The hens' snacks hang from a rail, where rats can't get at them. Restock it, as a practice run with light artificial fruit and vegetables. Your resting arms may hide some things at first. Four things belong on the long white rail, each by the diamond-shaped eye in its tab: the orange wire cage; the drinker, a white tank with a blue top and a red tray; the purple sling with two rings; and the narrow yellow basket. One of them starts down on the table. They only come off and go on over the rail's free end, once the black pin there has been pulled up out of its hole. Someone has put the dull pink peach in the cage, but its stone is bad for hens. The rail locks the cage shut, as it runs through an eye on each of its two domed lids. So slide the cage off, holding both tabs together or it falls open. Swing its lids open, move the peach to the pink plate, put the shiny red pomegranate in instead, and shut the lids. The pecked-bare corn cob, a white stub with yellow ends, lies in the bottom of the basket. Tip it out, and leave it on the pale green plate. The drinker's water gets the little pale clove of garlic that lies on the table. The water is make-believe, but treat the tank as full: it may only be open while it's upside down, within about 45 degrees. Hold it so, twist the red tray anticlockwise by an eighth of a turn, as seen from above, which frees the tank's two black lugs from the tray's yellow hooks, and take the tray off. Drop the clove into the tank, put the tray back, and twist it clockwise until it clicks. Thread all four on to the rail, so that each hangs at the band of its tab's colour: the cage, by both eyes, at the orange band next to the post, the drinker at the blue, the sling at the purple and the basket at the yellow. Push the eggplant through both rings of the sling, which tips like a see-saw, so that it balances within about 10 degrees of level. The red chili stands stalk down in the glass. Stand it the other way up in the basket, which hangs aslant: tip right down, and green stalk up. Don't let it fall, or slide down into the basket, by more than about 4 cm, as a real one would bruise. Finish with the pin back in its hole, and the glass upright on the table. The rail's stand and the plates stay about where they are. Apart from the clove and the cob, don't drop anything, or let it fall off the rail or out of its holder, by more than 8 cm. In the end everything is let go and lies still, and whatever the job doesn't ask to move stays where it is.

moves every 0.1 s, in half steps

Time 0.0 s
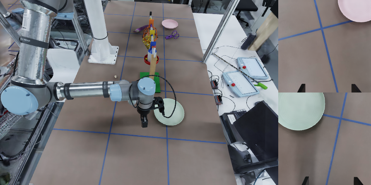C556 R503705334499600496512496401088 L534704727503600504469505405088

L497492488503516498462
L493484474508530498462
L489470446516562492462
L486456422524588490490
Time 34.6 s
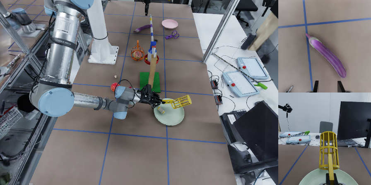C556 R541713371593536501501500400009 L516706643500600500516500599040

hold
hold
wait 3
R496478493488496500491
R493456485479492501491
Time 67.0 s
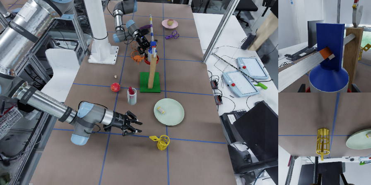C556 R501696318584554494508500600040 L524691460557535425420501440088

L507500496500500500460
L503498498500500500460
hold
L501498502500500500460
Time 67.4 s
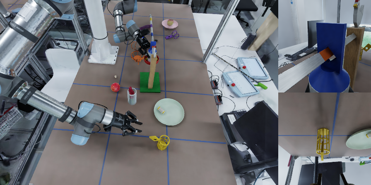C556 R501696318584554494508500600040 L524692459556535425420501440065

L501498502500500500460
L499498503500500500460
L500496500498502501460
L501494497496504500490
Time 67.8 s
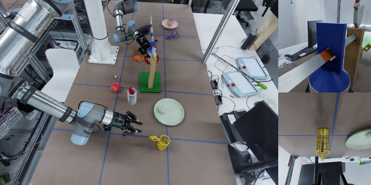C556 R501696318584554494508500600040 L524691459556535425420501440065

L500496523
L500498551
L500502584
L499500610
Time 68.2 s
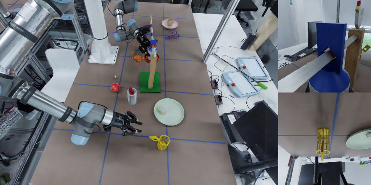C556 R501696318584554494508500600040 L525691464555534424419500441065

L498500625
L499502634
L499500638
L499502641
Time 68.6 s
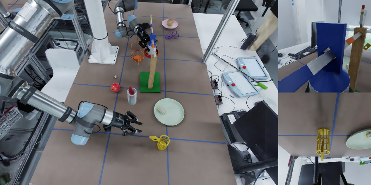C556 R501696318584554494508500600040 L525691480555534424419500441065

L497502642
L497502642
R497490518514506503540 L497500642
R494480536528514509540 L499500641
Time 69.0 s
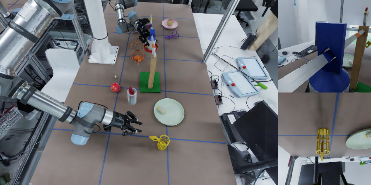C556 R501696319584554494509498600040 L524691497555534424419500441065

R484462575554532516540 L499500641
R477446605576546525540 L499500641
R470430637594564532535 L497500642
R467418658604576537520 L497500642
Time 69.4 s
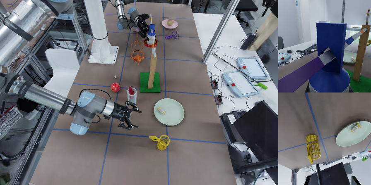C556 R499691330578563497527472592080 L524691514555534424419500441065

R463410672607588543507 L497500642
R460406678607596545508 L499500641
R459408684603606547500 L499500641
R459410688597612549500 L499500641
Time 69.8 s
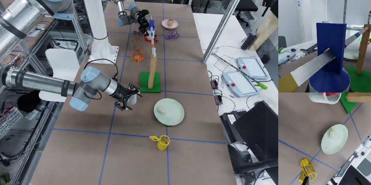C556 R495680351564577501564446555088 L524691531555534424419500441065

R462418693589618551500 L497500642
R467426697583622553500 L497498642
R473438703574626553500 L496498640
R476450708567630553500 L498498639
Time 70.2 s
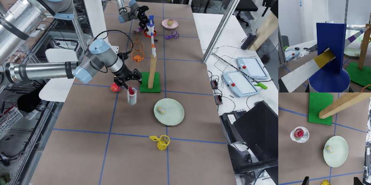C556 R492671375546589503589454496088 L524691548555534424419500441065

R479460709557634552500 L498500639
R483470711551638553500 L499500641
R485474712541640552500 L497500642
R485478712534644552500 L497500642
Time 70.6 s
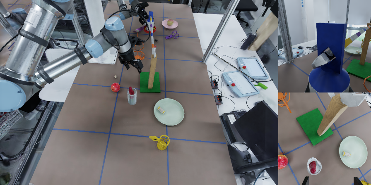C556 R490668400527596503577481439088 L524691565555534424419500441065

R486480714523646549500 L490492642503504493490
R487480715514646550500 L485484642507508484490
R490480723507622543500 L478474626517524455490
R491478732502598534500 L473466610529536429490
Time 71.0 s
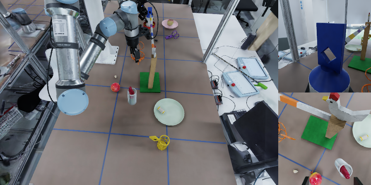C556 R490666426507600501532499405088 L523689581554532422417508445065

R492478738499564522500 L466462595537546403490
R493476745498538513500 L463462585544550387490
R497474747499520505500 L454460575545548377490
R498474749499510503500 L446458565544546371490
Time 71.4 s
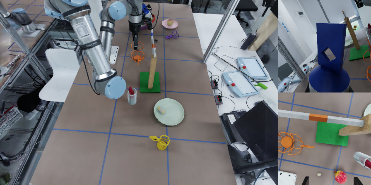C556 R490663455500600500511500401088 L519684592550522416421552467065

R503472748 L435458551542542368490
R505468749 L426460540539538364490
R507466748 L418464524537532361490
R510462749 L415466509535528360490
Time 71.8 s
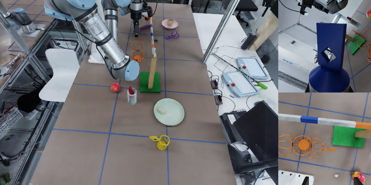C556 R491660485500600499510499400088 L510679596544510411459591490065

R511452746 L414468496532522359490
R512444745 L412470485531518358490
R513426738 L420472471528512357490
R511410731 L425474457525506356490
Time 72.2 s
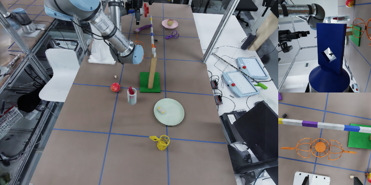C556 R493654514500600499510499400088 L500675595538497408518598504065

R510390723 L443478441523500356490
R510374714 L459480429520496355490
R503374713 L479484419517490354490
R495378716 L492488414515486355490
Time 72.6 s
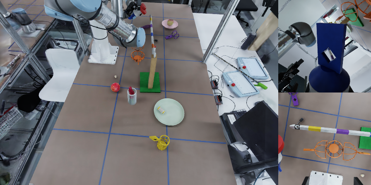C556 R494641540500600499510499400088 L495672587532483407571570512065

R483402716 L501492413514482361490
R472424718 L507492414512478364490
R469448685 L508494428507480388490
R469466654 L509496441505482408490
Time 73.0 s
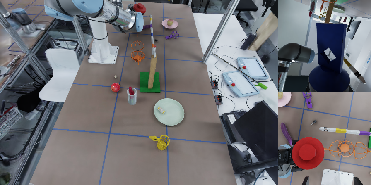C556 R492631565500600499510499400088 L495671577527471408595521521065

R477480605 L507498461503486440490
R484488566 L504500476501492462490
R489494537 L502500487502496480490
R495496519 L500502496501498490490
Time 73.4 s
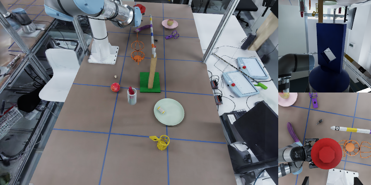C556 R490629575500600499510499400088 L496670573524466409597502525065

R496496509
R499498505
hold
hold
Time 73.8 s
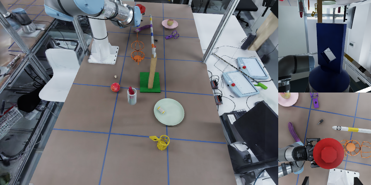C556 R489629576500600499510499400088 L496670573524466409597500525065

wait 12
R507522500
R514546501
R528586504503502501500
R538620505503504501500
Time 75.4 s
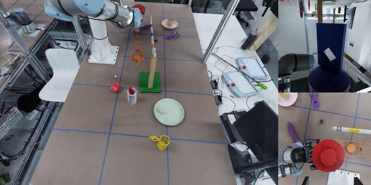C556 R491632576500600499510499400088 L496671573524466409597500525065

R535636504
R530640503
R520620502
R508600502
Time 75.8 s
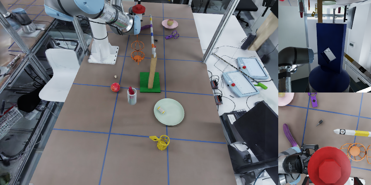C556 R495650576500600500508501400088 L496671573524466409597500525065

R504576502
R499560503
R499540503501502502460
R497526502501502502460
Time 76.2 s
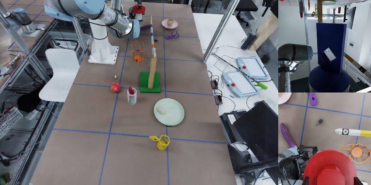C556 R496658576500600501508501400088 L496671573524466409597500525065

R497514502500502500460
R497508502
R497504502500500500460
R498502501500500500460
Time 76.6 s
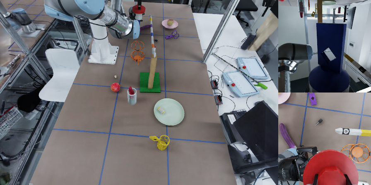C556 R496659576500600501507501400053 L496671573524467409597500525065

R498502501500500500460
R498502501500500500460
R498502501500500500460
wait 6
R498502501500488500490
R497502499499478498490
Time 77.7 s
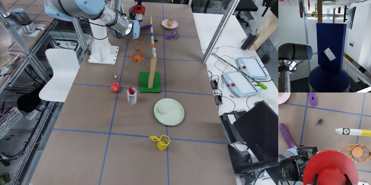C556 R496659576500600501508501400053 L496671573524467409597500525065

R499502498499466498490
R499502498498458497490
R499502498497454499490
R499500498497452499490
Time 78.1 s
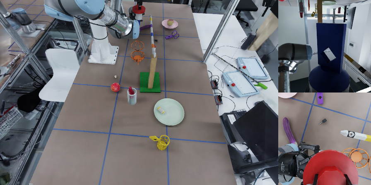C556 R496659576500600501524500403053 L496671573524467409597500525065

R497500499497452499490
R498500501497450499490
R498500501500450500490
R498500501500450500490
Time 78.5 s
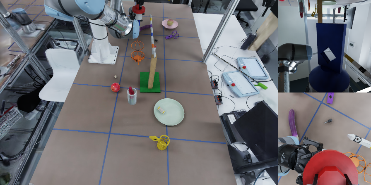C556 R496659576501600500543500410053 L496671573524467409597500525065

R498500501500450500490
R500500500500450500490
R498500501500450500490
R498500501500450500490
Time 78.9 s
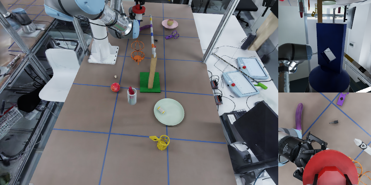C556 R496659576500600500561500421053 L496671573524466409597500525065

R498500501500454500490
R498500501498456501490
R498500501498468501490
R497500499498478501490
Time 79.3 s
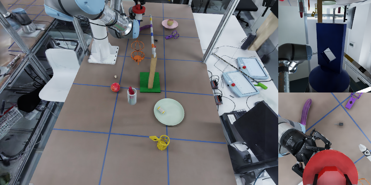C556 R496659576500600500574500433053 L496671573524466409597500525065

R497486499500488500490
R497470499500494500490
R498454501
R498438501
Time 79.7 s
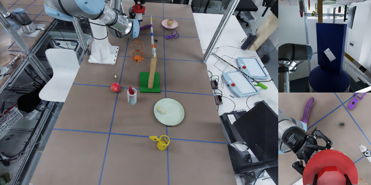C556 R495658576500600500576500435053 L496670573524466409597500525065

R501432502
R501432502
R501448502
R499462503
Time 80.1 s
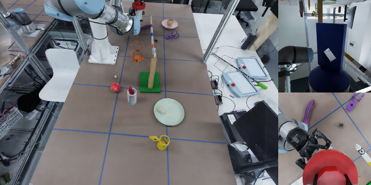C556 R495651576500600500576500435053 L496670573524466409597500525065

R499476503
R499484503
R499488503
R501490502
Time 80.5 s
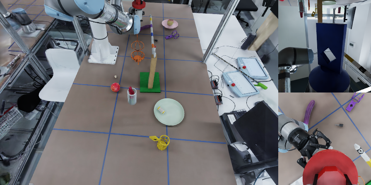C556 R495649576500600500576500435053 L496671573524466409597500525065

R501492502
R501494502
hold
hold
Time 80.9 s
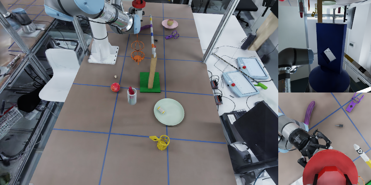C556 R495648576500600500576500436053 L496671573524467409597500525065

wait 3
R500502472500508500490
R499500447500516500490
R498500396500534500490
R499502351498548501490
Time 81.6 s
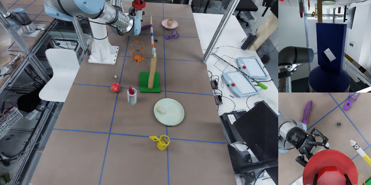C556 R495647573500600501574500433053 L496671573524466409597500525065

R495510314498560501490
R492520290498568501490
R484544281498572501490
R478564277498576501490
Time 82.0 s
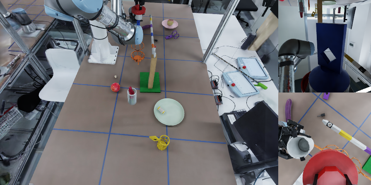C556 R495648551500600500555500416053 L496671573524466409597500525065

R470588284500576500490
R466608292500578500490
R461620297500574500490
R458628303500570500490
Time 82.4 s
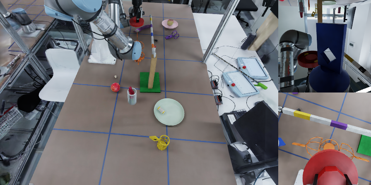C556 R491661522500600500522500402053 L496671573524466409597500525065

R458632306500554500490
R456634307500538500490
R456636307500524500490
R454636308498512501490
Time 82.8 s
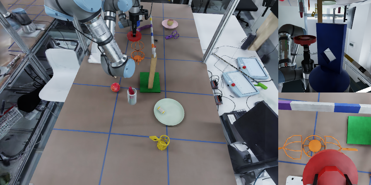C556 R486677499500600500503500400053 L496671573524466409597500525065

R455638310498506501490
R455640312
R457650320
R458658329
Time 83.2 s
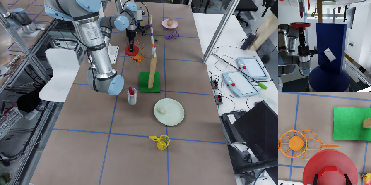C556 R482692480500600500502500400053 L496671573524466409597500525065

R460672344
R463684357
R466698371
R467706380
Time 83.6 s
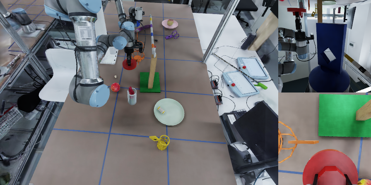C556 R477716460500600500502500400053 L496671573524466409597500525065

R472696400
R477686416
R483652440
R488622461
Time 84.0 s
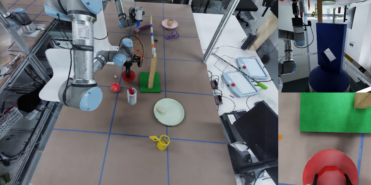C556 R475738450500600500502500400053 L496671573524466409597500525065

R491590477
R494568487
R495546491
R497530495
